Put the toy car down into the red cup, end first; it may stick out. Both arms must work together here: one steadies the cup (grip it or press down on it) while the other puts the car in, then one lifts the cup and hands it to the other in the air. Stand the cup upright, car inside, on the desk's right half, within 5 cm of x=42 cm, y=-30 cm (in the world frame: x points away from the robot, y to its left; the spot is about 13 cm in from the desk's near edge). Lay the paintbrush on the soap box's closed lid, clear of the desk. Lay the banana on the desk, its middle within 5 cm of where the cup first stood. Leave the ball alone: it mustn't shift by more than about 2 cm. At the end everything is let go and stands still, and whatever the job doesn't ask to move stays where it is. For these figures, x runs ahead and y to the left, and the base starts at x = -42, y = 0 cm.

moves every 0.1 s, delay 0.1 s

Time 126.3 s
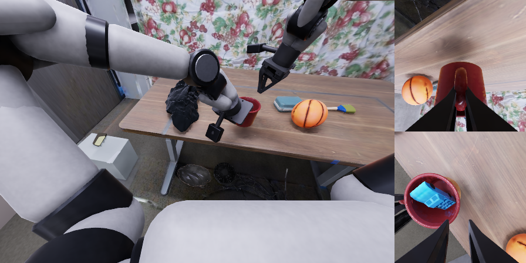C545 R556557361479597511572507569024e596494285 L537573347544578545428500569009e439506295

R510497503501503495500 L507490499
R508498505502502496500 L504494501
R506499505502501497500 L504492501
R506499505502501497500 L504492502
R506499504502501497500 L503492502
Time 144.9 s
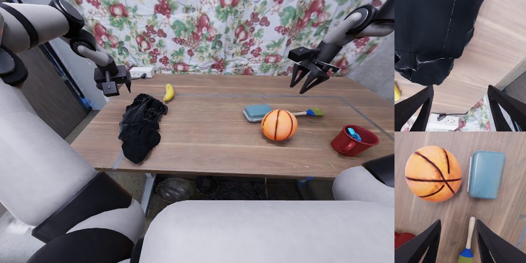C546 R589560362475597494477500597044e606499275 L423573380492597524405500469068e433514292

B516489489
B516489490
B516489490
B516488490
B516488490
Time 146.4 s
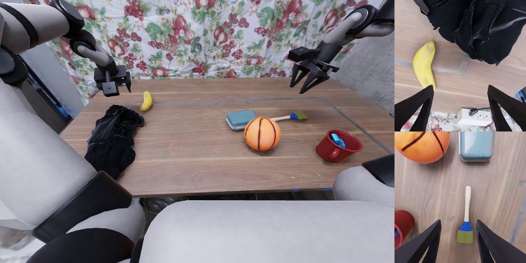C546 R590562366475597494477500597044e607501279 L425575386492597524405500469068e434516297

B516489490
B516489490
B516489490
B516489490
B516489490
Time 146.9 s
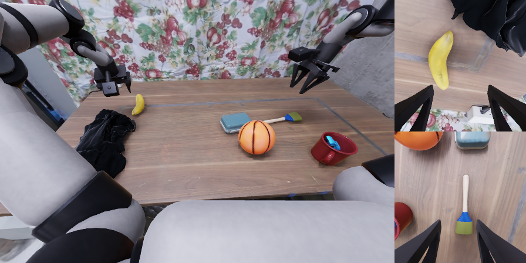C545 R585566364475597494477500597044e603504278 L420579383492597524405500468068e429520294

B516489490
B516489490
B516489489
B516488489
B512491493
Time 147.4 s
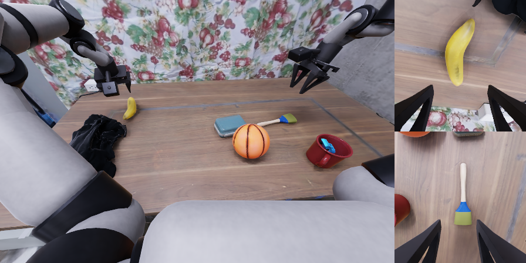C546 R588558361475597494477500597044e604497274 L422572380492597524405500469068e431513291

B508494496
hold
hold
hold
hold
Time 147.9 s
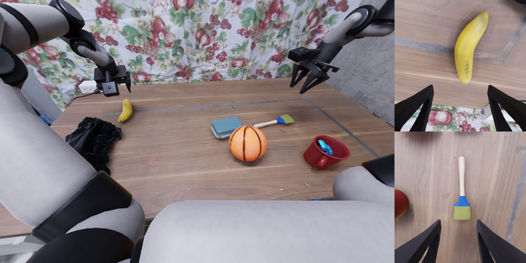C545 R585564361475597494476500597044e603504274 L419578378492597524405500468068e429519290

R500510501 L499509502
R500521501 L499518504500501500500
R499533502 L498525505
R500537502 L497528503499501500500
R500534502 L497523504
R499523502 L498515503500501500500
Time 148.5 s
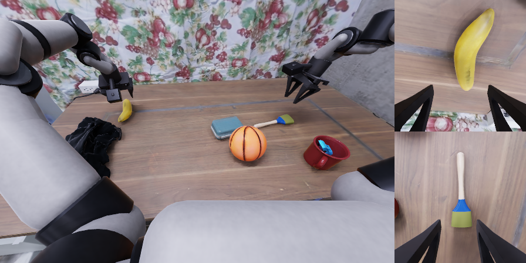C545 R586578361474596493477501597044e604507277 L418587380492597525405500469068e430523292

R499517502 L499507502
R499515503 L500502501
R498513503
R499512503 Le502494500
R499509503 Le502493501
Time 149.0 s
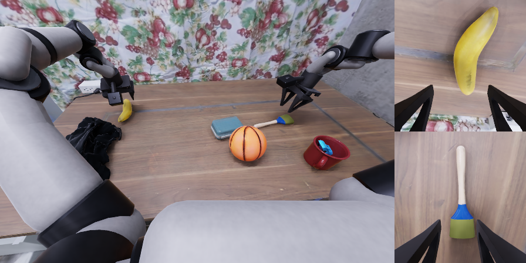C545 R585587361474596492477501597044e604510279 L418589381493597525405501470068e430525293

R499507503
R500505503 L501496502
R500505504 L500498501
R499505504
R499504503
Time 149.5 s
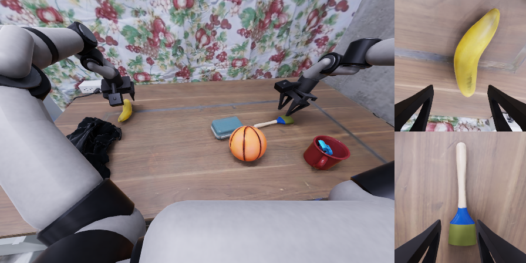C545 R585590361474596492477502597044e604512280 L419589381492597525405500470068e430524293

R500502503
R499499503
R499498503
R499497503
R499497503
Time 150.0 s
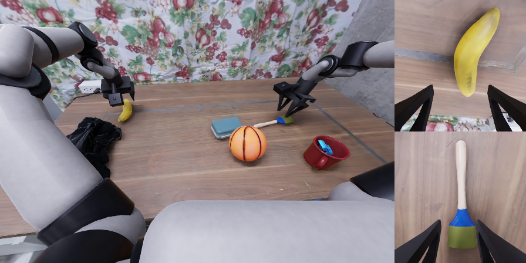C545 R585591362474596492476501597044e604512281 L419589381492597525405500470068e431524293

R500498502
hold
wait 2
R498506500500499500500 L497505500500501500500
R495513500 L494511501500502500500
R492524499499498500500 L493518502500502500500
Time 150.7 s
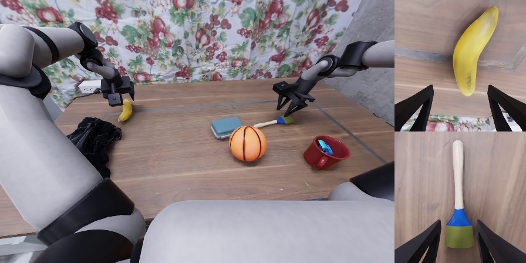C545 R584593363475597494476500597044e604513281 L417589382492596526404500472068e431525294

R491531497 L494524501499502499500
R492530496 L498523502
R494526496 L499520503
R496514497 L499519504e508507508
R498506497 L498520503e509507508
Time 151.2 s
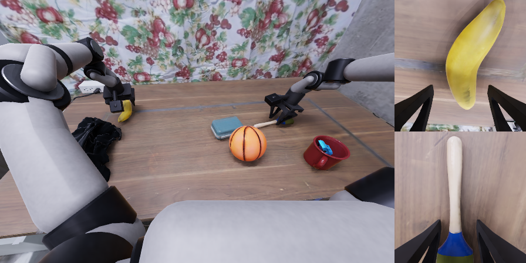C545 R581604362475596493474500597044e603517284 L416599383494596526404501473068e433531296

R500501498500500500460 L500512502500500500460
R500500499500500500460 L502505501500500500460
R500500498499500500471 L500501500500500500460
R500500499499500500483 L499500500500500500464
R500500499499500500483 L499500500500500500466
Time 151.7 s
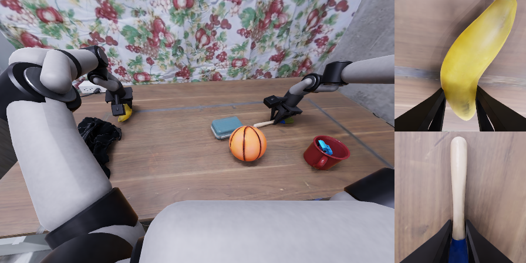C545 R581605362475597493474500596018e603518285 L415602384493596525404500474035e435532298

R500500498499500500483 L500501499500500500466
L500501499500500500466
R501494499 L501496500
R501490499 L500491500
R501478499 L501478503
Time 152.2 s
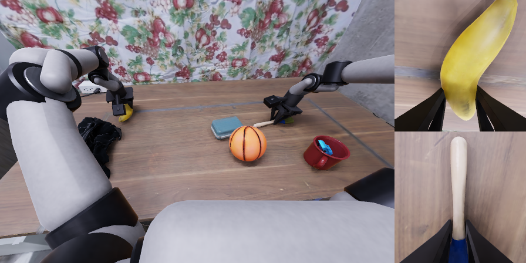C545 R581604363475597494474499596018e603517284 L416602384493596526403500474035e436532299

R501468497 L503466505
R500460497e505488487 L505454510
R501457497e505489487 L510452510
R500473497 L506471506
R500489497 L506489503
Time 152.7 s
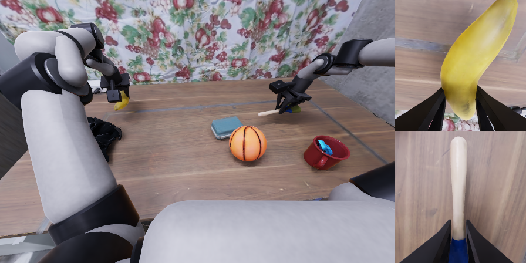C545 R581587363475597495474499597018e604513280 L416585387492596526404499473035e440530301

R500499496 L503498500
R501501495 L502500499
R501501495
R500500497
R500500498
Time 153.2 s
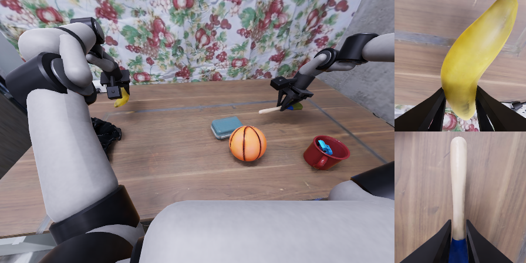C545 R581587363475597493474500596018e604512280 L417585387493596526404500474035e440530301

hold
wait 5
R494497498 L503497493500502500490
R487495497 L507495486500503500490
R477491495 L505490476501504501490
R471485497 L504482472503504500490
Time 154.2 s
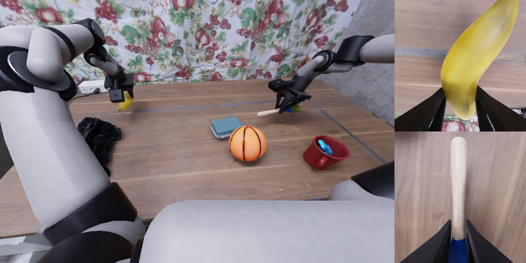C545 R577588359475596490475503597018e603510279 L422586381494597524402499479035e433526294

R467483498504499500490 L510482471502506500490e469476461
R467485500504500500490 L509485471502505500490e473483464
R466487501504501501490 L510487470502506501490
R465487500504501500490 L513489469502506500490
R477490502505501500490 L507492480502504500490
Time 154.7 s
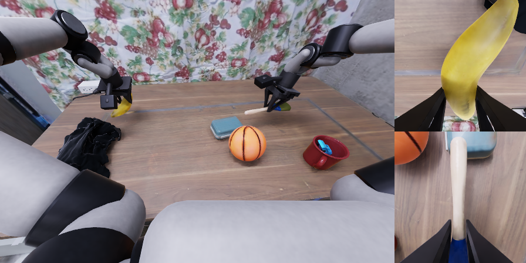C545 R561582355475596489474504597018e600505279 L428582364497597525400499491035e418520277

R477493502505500500490e496496501 L509494480502504500490
R472495501504501501490e495497503 L511497473501505501490
R463495499504500501490 L516498467501507500490
R477498502503501500490 L509496479501504500490
R476500501503501500490 L510497479501504500490
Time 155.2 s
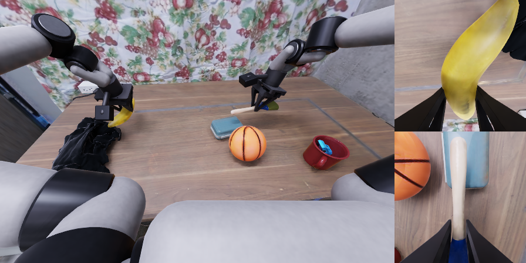C545 R549580353476596490473504596018e596502280 L434582352501597526400500500035e410526265

R471502500504501501490 L512500473501506501490
R464503498504500500490 L518501465500508499490
R477503501503501500490e495503507 L510500478501504499490
R479505501503501500490e497506507 L511499479501504499490
R475507500503501501490 L513500473501506500490
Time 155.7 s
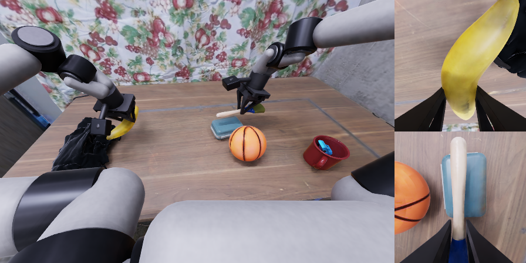C545 R536582350476596490475504597018e592501283 L439583340502597526400499509035e406537257

R471508500504501501490 L518502466501508500490
R479505501504500500490 L511501479501505500490
R488508503503500500490e500509507 L510508477499505500490
R492511505503501501490e504514508 L512510472499506500490
R491513505503501501490 L517512466500507499490
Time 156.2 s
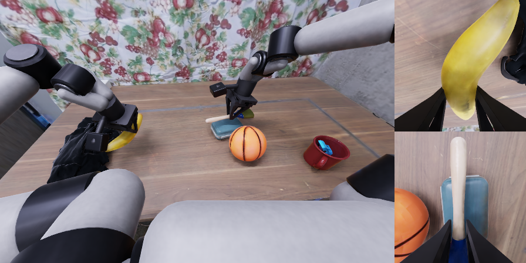C545 R527587347476596489474504596018e590503286 L446584326505596527402499521035e405549250

R495507508504502501490 L510510477499504500490
R496505508505501501490 L509512477499505500490e503508484
R497505508505500501490e505511503 L511513474500506501490e503509480
R497507508504500501490e506514504 L516521466497508500490
R498505506503501501490 L511516477497505500490
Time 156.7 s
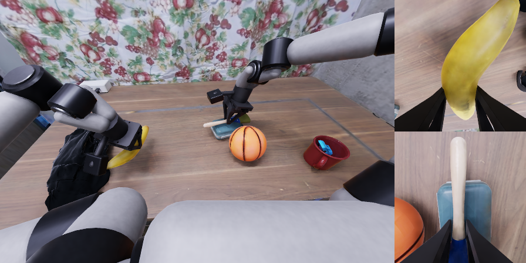C545 R526592347475596490474503597018e591508288 L452591313508596525405499532035e407558241

R500503507503501500490 L505514486500502500490
R499502506503501500490 L505520487501502500490
R498501507503500501526e504508501 L506523489e504509487
R498500507504501501526e505509501 L504519495e502504492
R500495505502501501523 L501514498
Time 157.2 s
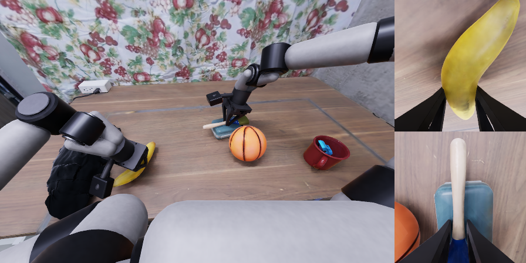C545 R526593348475596492475502597038e592510289 L453600308508596527406499535035e408564235

R502489505502501500505 L503510498
R503475504 L502502501500500500526
R504463503 L502501500499500500526
R502470504e505495492 L501501500499500500524
R501470504e505497493 L501495500500500500506
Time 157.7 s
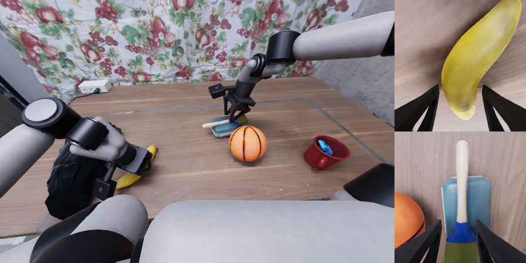C545 R527583349475597493476501597042e594509286 L454602308509596525406499535059e409564235

R504468502 L501490499
R505470504 L500490499
R502480506 L498484498
R500493503 L498476497
L499477497
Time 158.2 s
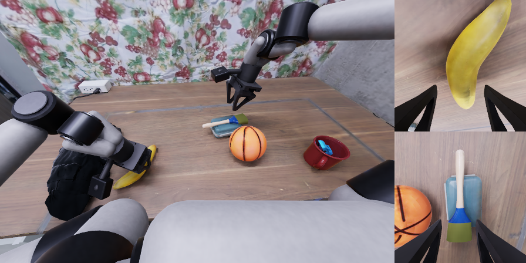C545 R528574349475597493476500597042e595507284 L454594308510596526406500535059e408561235

L499484496
L499486497
L499488498
L499491498
L499492499
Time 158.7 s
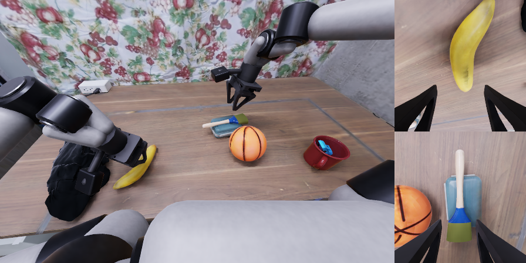C545 R528574349475596493476500597042e595507284 L454587306510596526406500535059e408558236

L499493499
L500494498
L499493498
R499498501 L499491499
Re502500502 L499495499
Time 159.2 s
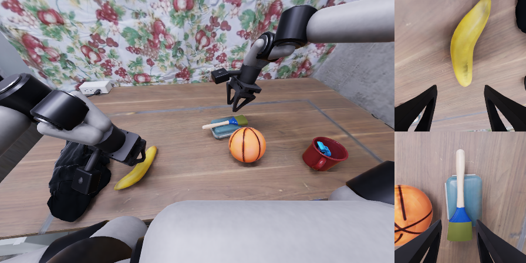C545 R529575349475596492476502597042e595508284 L454585306510596526406500535059e408557236

R499501502e502503502 L499498500
R499502501
R501501502
R500499503
hold
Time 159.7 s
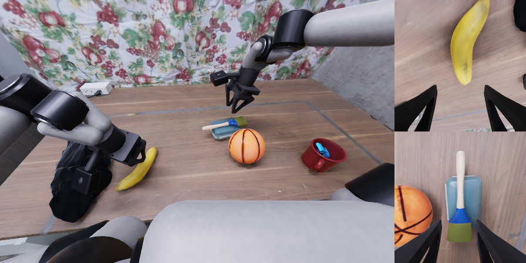C546 R533576355475597493475501597042e600508290 L459585311510596525406500535059e413556241

hold
hold
hold
hold
hold
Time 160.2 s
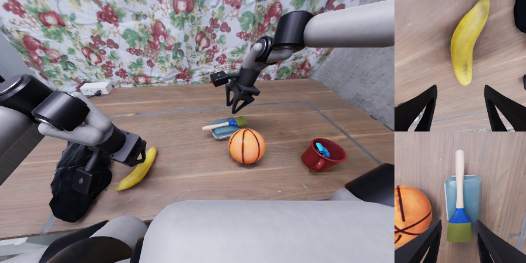C546 R533576355475597493475501597042e600508290 L459585311510596525406500535059e413556241

hold
hold
hold
hold
hold
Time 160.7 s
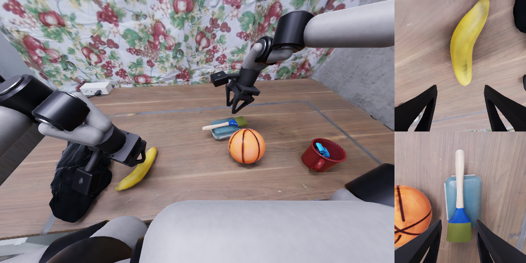C546 R533576355475597493476501597042e600508290 L458585311509596525406500535059e413556241

hold
hold
hold
hold
hold
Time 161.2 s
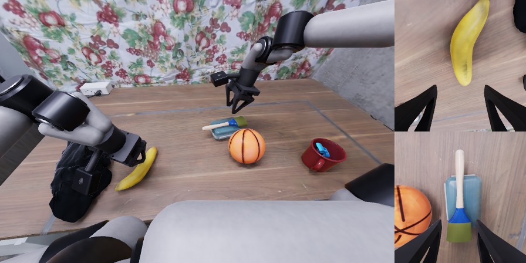C546 R533576355475597493475501597042e600508290 L458585311509596525406500535059e413556241

done
